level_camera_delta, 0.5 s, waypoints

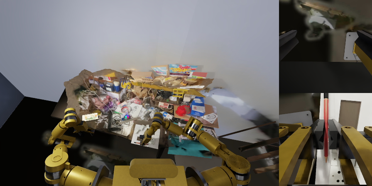R 33 1173 428, -24 97 3, 13 0 99, 6. L -436 1080 458, -1 100 1, 100 1 -1, 91. Camera 1198, 1 75 66, 100 -1 0

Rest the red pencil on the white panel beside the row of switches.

R500503500500500500499
